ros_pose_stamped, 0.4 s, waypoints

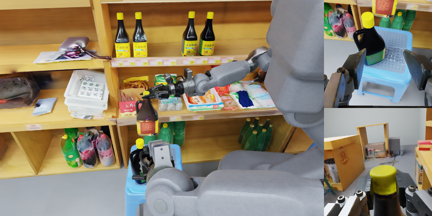R 569 -92 319, 90 43 -1, 43 -90 0, 29. L 474 249 306, 23 -77 -59, -96 -29 0, 51. Camera 397 704 870, 8 -79 -61, -99 -10 -1
right_pose: {position: {x: 0.5689, y: -0.0918, z: 0.3188}, orientation: {x: -0.695, y: -0.157, z: -0.684, w: 0.157}}
right_gripper: {position: 0.0287}
left_pose: {position: {x: 0.4736, y: 0.2487, z: 0.3058}, orientation: {x: 0.716, y: -0.532, z: 0.363, w: 0.270}}
left_gripper: {position: 0.0513}

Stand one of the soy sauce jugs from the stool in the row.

right_pose: {position: {x: 0.5477, y: -0.1834, z: 0.4434}, orientation: {x: -0.708, y: -0.029, z: -0.705, w: 0.030}}
right_gripper: {position: 0.0000}
left_pose: {position: {x: 0.4736, y: 0.2488, z: 0.3057}, orientation: {x: 0.716, y: -0.532, z: 0.362, w: 0.270}}
left_gripper: {position: 0.0523}
